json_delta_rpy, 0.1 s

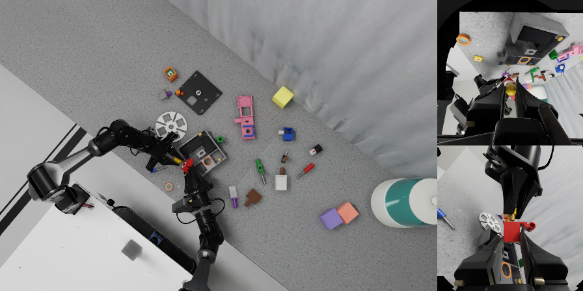R 333 -15 125, 52 85 -5, 56 -30 77, 26. L 337 41 148, 15 -68 -72, 98 1 20, 15. Camera 274 -165 1503, 13 9 -99, 61 -79 1

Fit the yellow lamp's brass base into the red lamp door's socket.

{"right": {"grip": 0.00}, "left": {"position": {"x": 0.6, "y": 0.3, "z": -0.1}, "grip": 0.00}}
